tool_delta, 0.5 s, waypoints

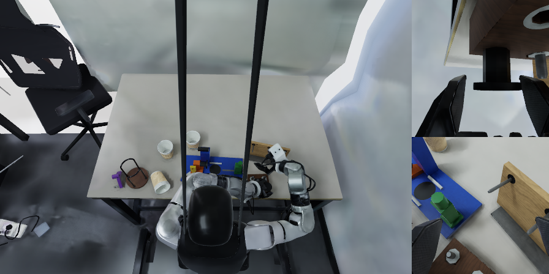R 227 912 438, -53 58 62, 77 2 64, 82. L 249 995 342, 75 60 29, -36 -1 93, 50. Camera 1061, -1 86 51, 100 2 0

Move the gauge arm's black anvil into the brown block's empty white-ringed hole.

R500500500500500500500 L498501482500500500501
